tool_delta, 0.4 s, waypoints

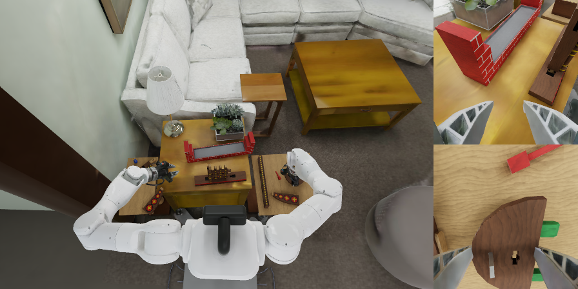R 474 1343 512, 22 98 -2, 12 -1 99, 68. L -259 1237 536, 58 68 45, 62 0 -79, 34. Camera 1389, -1 87 50, 100 1 0

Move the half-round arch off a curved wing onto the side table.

R503520511500500500459 L500500500501500498501
